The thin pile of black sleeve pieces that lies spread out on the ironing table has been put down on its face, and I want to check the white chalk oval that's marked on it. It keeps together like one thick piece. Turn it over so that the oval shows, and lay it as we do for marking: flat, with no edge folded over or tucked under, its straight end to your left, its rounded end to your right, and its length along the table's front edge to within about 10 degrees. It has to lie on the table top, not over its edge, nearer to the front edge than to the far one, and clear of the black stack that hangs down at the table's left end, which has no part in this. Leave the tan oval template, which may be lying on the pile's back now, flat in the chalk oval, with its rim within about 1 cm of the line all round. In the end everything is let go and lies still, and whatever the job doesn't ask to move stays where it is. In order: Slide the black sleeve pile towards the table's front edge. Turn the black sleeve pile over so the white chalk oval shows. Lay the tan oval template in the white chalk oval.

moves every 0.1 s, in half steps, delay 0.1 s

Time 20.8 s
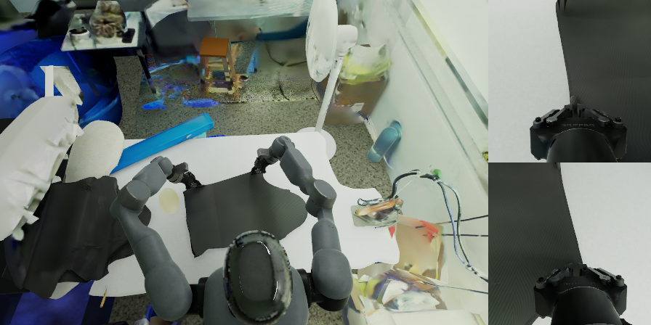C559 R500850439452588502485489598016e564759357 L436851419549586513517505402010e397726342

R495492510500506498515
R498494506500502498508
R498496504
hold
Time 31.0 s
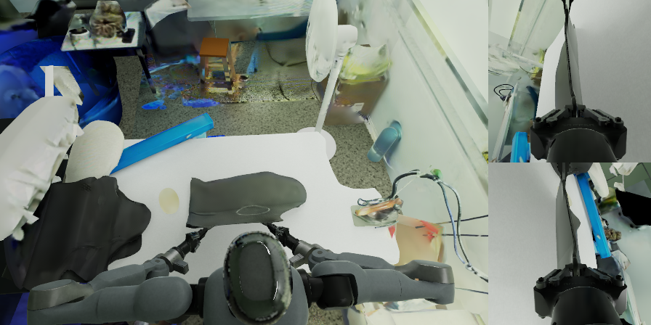C559 R517817356438542566497414551009e639742282 L451824352555545570505583444008e357722264

R503518486
R503518486 L502500498
R503518486 L502500498502500500493
R503520486
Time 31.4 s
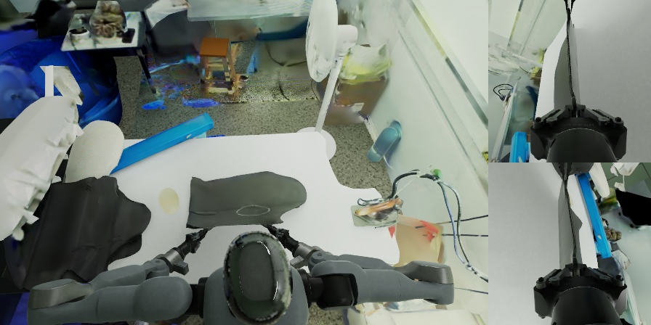C559 R517818354438541566497414551009e639743281 L451824352555545570505583444008e357722264

R501520486 L502500500
R501518486
R503518486 L502500498
R503520486 L502504496
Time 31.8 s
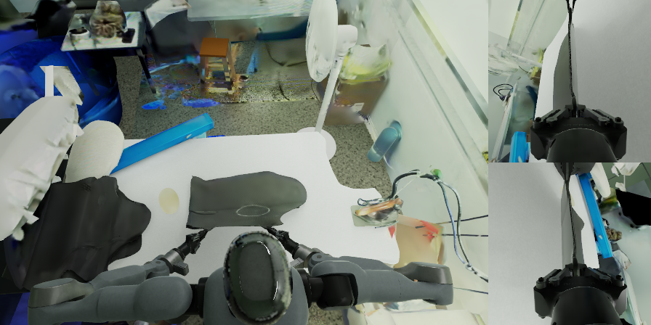C559 R517820353438541567497414551009e639744281 L451825351555545571504583444008e357723265

R503522486 L502506496
R501520486 L502506496
R501520486 L502506496504500500493
R503520486 L502506494
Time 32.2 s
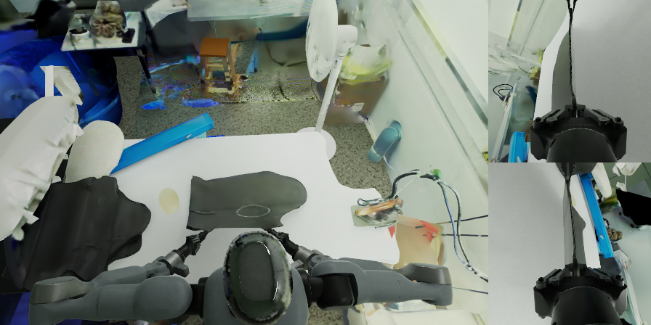C559 R517822351438541567497414551009e639745280 L451827350555544571504583445008e357723267

R503520484 L502508494
R501518486e499508488 L502504496
R501520488e497510488 L502504498
R503520488 L502506498
